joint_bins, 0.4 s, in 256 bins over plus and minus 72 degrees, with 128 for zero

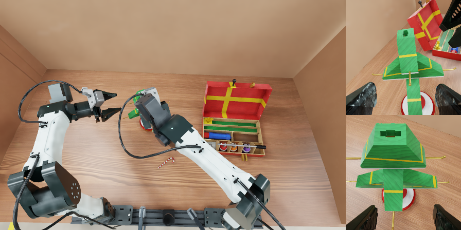R joints 48 104 99 -40 18 15, 375 75 270, 68 30 -67, 41 -91 1, 54. L joints 19 99 80 -46 75 73, 394 215 281, 43 -87 -25, -90 -40 -16, 51. Camera 54 -19 862, 45 2 -89, 3 -100 -1

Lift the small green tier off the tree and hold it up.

129 131 134 124 128 129 148 123 128 111 179 125 92 139
